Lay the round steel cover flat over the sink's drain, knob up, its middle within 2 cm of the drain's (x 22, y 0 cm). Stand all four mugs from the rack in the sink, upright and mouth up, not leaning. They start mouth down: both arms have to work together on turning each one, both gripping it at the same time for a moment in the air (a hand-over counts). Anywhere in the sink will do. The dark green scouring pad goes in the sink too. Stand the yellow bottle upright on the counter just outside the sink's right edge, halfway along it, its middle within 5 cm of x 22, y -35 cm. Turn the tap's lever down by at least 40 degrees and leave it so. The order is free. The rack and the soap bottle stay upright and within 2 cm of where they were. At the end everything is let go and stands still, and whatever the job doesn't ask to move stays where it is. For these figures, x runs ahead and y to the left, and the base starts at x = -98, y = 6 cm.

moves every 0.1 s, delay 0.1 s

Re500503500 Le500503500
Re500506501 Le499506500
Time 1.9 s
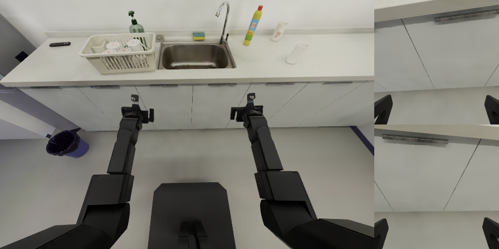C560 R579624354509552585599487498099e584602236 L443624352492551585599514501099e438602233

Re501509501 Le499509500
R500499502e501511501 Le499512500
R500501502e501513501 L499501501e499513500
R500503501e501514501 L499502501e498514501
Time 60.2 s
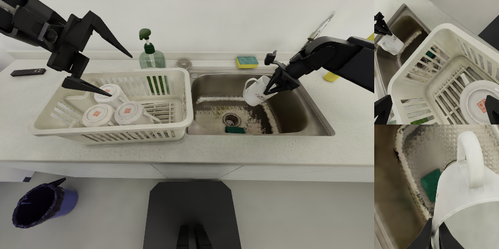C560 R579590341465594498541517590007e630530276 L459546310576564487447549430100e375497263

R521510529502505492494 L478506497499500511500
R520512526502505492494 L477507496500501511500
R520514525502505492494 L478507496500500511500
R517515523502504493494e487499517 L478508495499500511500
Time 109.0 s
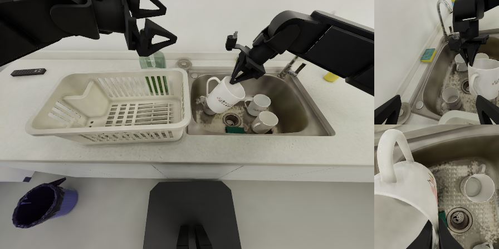C560 R539575339460592502518506598006e618529290 L489529336584532543533532411078e381515277

R504525509501503490494e490497510 L503500501493496503500
R506527509500503488494e488495511 L502502502491495504500
R508523511500502488494 L502501503492495503500
R504520512501503490494 L502501503492495503494
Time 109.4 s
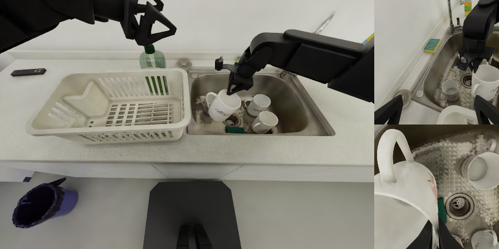C560 R540590340478598499521505598006e613530295 L488527338578539548541525412076e382512278

R504524512502503489494 L501503503491494504494
R503526508500502491494 L502501503493495503500
R501529506500502495494e486502510 L502502502493496503500
R502530508501502497494e488502508 L501503503492495503500
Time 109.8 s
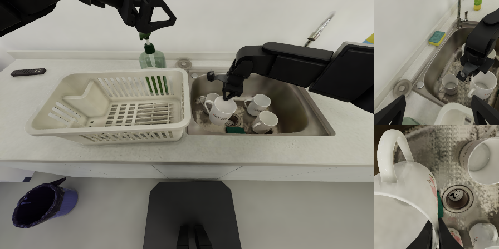C560 R540602342492600499524503597006e606532299 L487525341572547551549518415070e384509280

R505529510502501497494 L501501504493495503500
R502515511502502500494 L501503503495497503500
R500519507501502500494 L500504504495496503494
R499525507502501499494 L499504506493494503494
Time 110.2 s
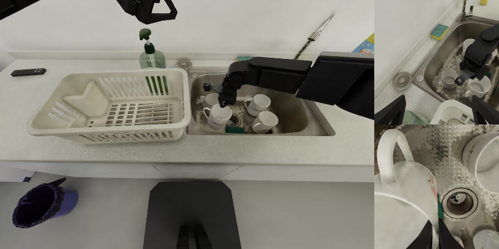C560 R540614342497600499525502597006e600536302 L487523342567553552554514417069e386507282

R498531507501501498494 L500502506492495503500
R499521505 L501503505494497502500
R501517507 L498503508494495502500
R503513510503502501494 L497505508493494503500
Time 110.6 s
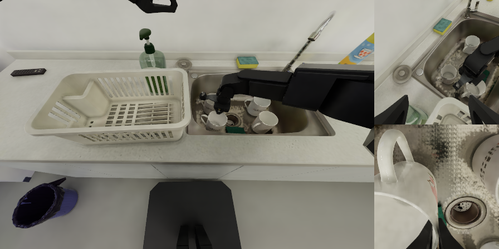C560 R538625342500600498525502597006e595541304 L487522343562559552559509420064e388504284

R503514509502502500494 L499502508494495502500e507500507
R501512506 L499505507494496502500e506501507
R501507506 L499506506495497501500
R502504506 L498507506495496501494
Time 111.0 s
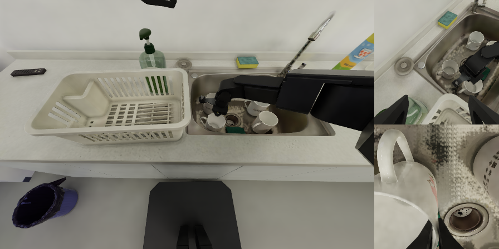C560 R538632342501600498525501597006e592544304 L487521344556564552564506423064e390503286

R503503508 L498504506495496501494
R502503508 L499503506495496502500
R502503507 L499504507495496502500
R502504506 L499504506495497502500
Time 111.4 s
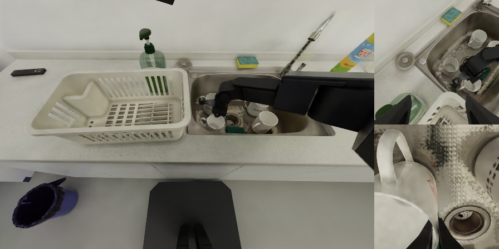C560 R538634343501600499526501597006e591546304 L486520346553567552568503427057e392501287

R502506505 L498504506495496502500
R503506503 L499505506496497501500
R502506502 L500507504
R503505500 L499510503
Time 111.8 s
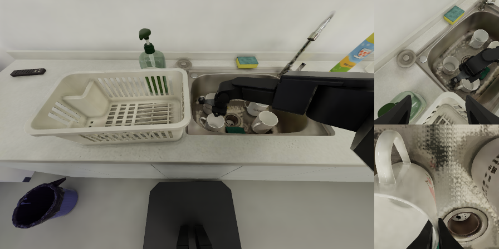C560 R538635344500600500525500597006e591546304 L486519347550569551570502429057e393499288

R503505500 L498509503
R503505500 L498509503
R503505500 L498509503
R503505499 L499508502
R503505499 L500506501
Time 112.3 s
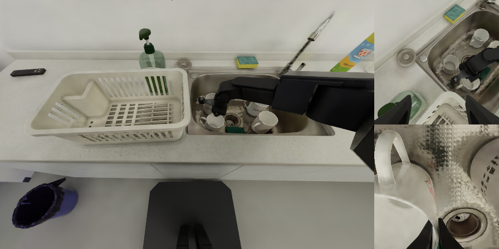C560 R538635344500600500525500597006e591546304 L486520347550570551571501429057e393499288

R503505499 L500504500
R503505499 L500504500
R503505499 L500504500
R503505499 L500503500
R503505499 L500503500
R503505499 L500503500
R503505499 L500502500
R503505499
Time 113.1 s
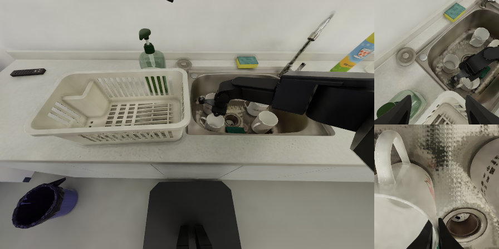C560 R538635344500600500525500597006e591546304 L486520347550571550571501429057e393500288

R503505499
R503505499
R503505499500501500534
R503505499500501500534
R503503499499501500527
R502497505501501500507
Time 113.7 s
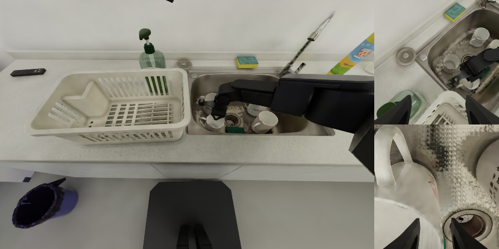C560 R538637343501600499526501597035e590547304 L486520348550571550571501429057e393500288

R501496506
R501496504
R501496504
R501497503
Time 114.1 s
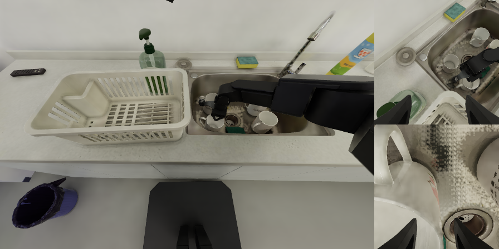C560 R538637343501600499526501597039e590547304 L486520348550571550571501429057e393500288

R500498502
R503477500
R505454500501501501500
R506446501506506507500
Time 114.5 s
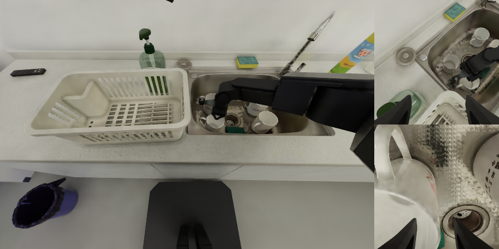C560 R539632344502600499526500597039e593545303 L486520348550571550571501429057e393500288

R511454499510511510500
R515464489509511510500
R514466486509511510500
R515467487510511511500e539500466
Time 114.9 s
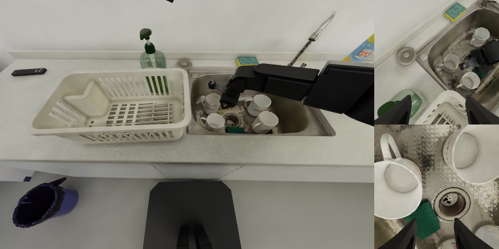C560 R545612346493599515543490590039e608538296 L486520348550571550571501429057e393500288

R517470487510511510500e537502464
R522475487510512510506
R522476488510511509506
R526479488510512509511
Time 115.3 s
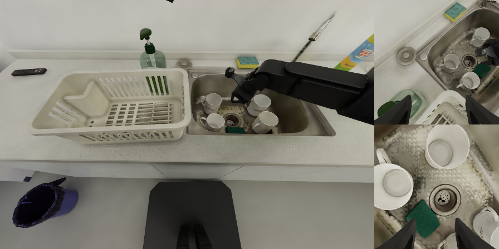C560 R553599345483593533561484578042e622536283 L486520347550571550571501429057e393500288

R526482489510512509509
R530485488509512508512
R530485488510512508508
R531485488510512509512
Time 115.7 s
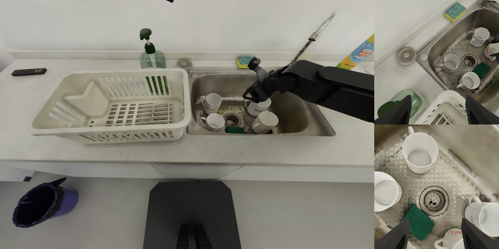C560 R565590344479583551577481561056e632533270 L486520347550571550571501429057e393500288

R531486487509512509509
R531486487508513509512
R530486488508513509508
R530487488509512509512e511492467
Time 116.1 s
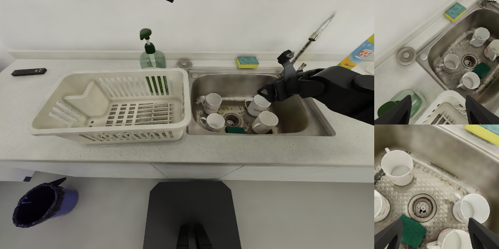C560 R578582342480570568589484543070e640529257 L486520347550571550571501429057e393500288

R531487489509513509508e510491469
R529489489507512508512
R523489491506509506509
R518493491505508506505
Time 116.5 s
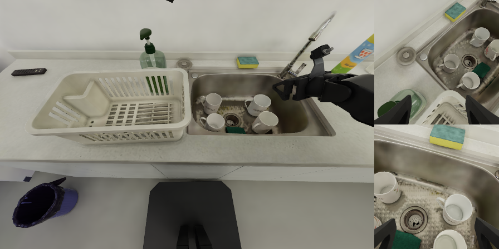C560 R590575340485557581597491524084e643525246 L486520347550571550571501429057e393500288

R510499493502504503500
R508501493500503502508
R509498495502504503508
R511499494501505503505
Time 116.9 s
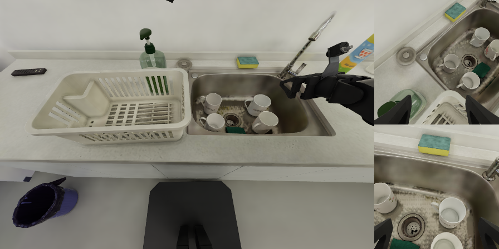C560 R594572339488551585598495517092e644522243 L486520347550571550571501429057e393500288

R509501494500504503500
R505501495501503503500
R506501494501503502500
R507501494500502502500
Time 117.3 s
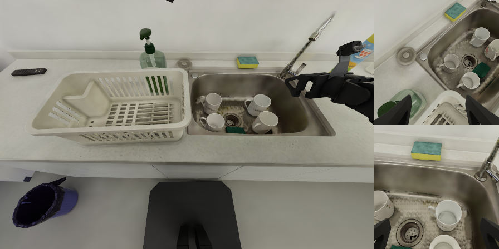C560 R598570339491547588599498512094e645521241 L486520347550571550571501429057e393500288

R507501494500502502500
R506502496
R502505496
R501505496
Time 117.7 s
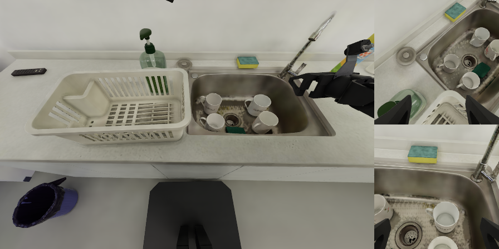C560 R600569338492545589600499510094e645519239 L486520347550571550571501429057e393500288

R500505496
R501505496
R501505496
R500504497
R500502499
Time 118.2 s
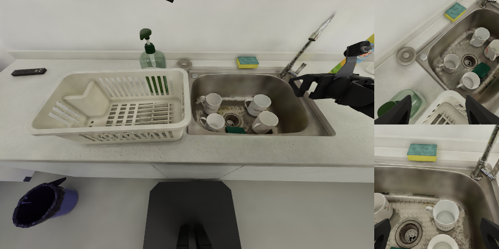C560 R600570338492546588600500509094e645519239 L486520347550571550571501429057e394500288

R499502499
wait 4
B501496500
B501491500
B501486500
B501482500
B502481500
B502480500
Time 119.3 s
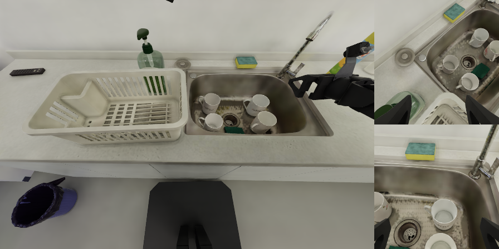C559 R601571338491547588600500510094e646519239 L486521347549571551571501430057e395500287

B502480500
B502480500
B502480500
B502480500
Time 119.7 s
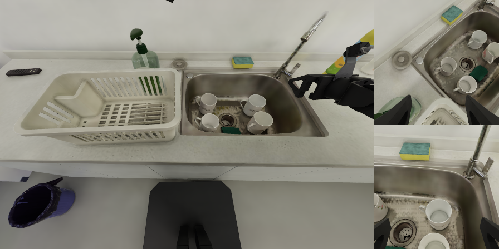C560 R602572335493547588600500508094e646521236 L488522347550571550570501428057e395501289

B502480500
B502480500
B502480500
B502480500
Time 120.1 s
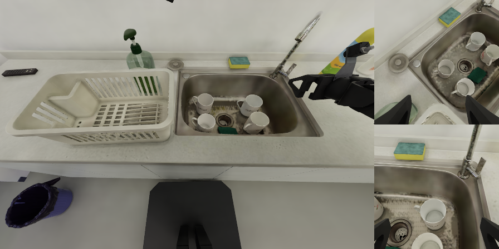C559 R599569337491547588600500510094e645518239 L485519346549571551571501430057e393498286

B502480500
B502480500
B502480500
B502480500
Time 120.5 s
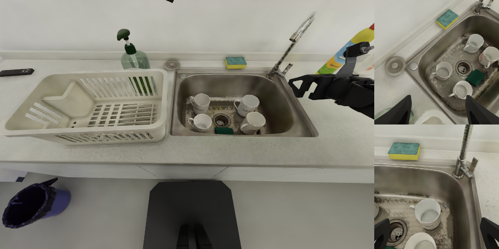C559 R602570334492547588600500509094e647518235 L488520344550571550570501429057e396499285

B502480500
B502480500
B502480500
B502480500
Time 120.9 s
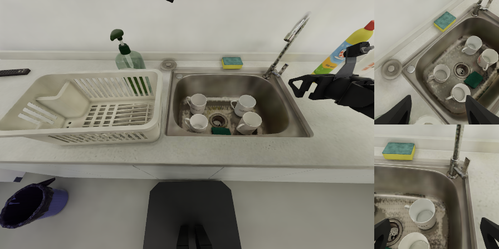C560 R603574337492547588600500509094e647523238 L489525347550571550570501429057e396504288

B502480500
B502480500
B501480500
B501480500
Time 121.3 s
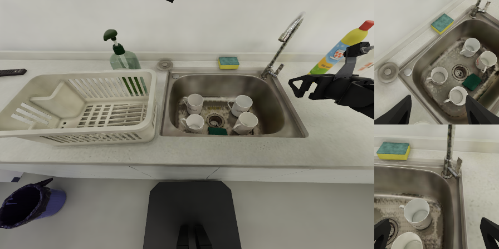C560 R604571336492547588600500509094e649519237 L490521346550571550571501429057e397500287

B502480500
B502480500
B502480500
B502480500
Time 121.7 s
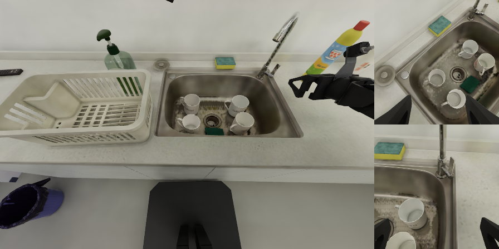C560 R601573338491547588599500510094e647521240 L487523347549571551571501430057e395502287

B502480500
B502480500
B502480500
B502480500
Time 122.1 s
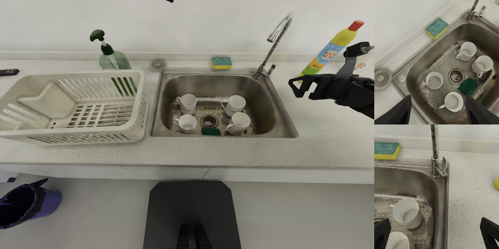C560 R605572335492547588600500509094e650520237 L491522346550571550571501429057e399501286

B502480500
B502480500
B502480500
B502480500
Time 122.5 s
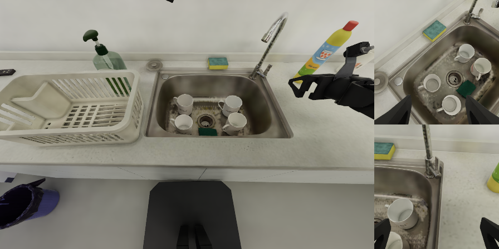C560 R601573338492547588600500509094e645522239 L487524349550571550570501429057e394503290

B502480500
B502480500
B502480500
B502480500
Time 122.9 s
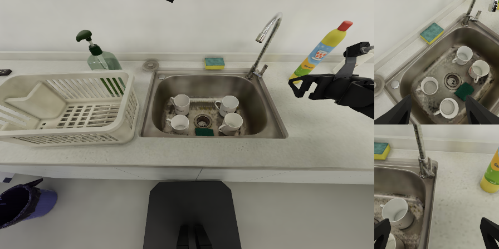C559 R605569336493547588600500508094e649518237 L491519347550571550570501428058e398498289

B502480500
B502480500
B502480500
B502480500
